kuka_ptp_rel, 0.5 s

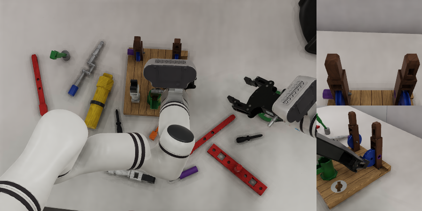R joints 24 93 -124 -53 -56 -36 88, 432 -148 58, 46 64 -62, 81 -58 0, 54. L joints -71 -125 159 49 165 60 -286, 469 7 47, 70 2 -71, 3 -100 0, 8. Camera 105 10 1018, 27 3 -96, 10 -99 0

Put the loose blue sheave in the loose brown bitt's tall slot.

R: GRIP(54.2)
L: PTP_REL {A1 -3.24, A2 0.08, A3 2.86, A4 -4.26, A5 -4.71, A6 -3.80, A7 -0.72}
L: GRIP(0.0)
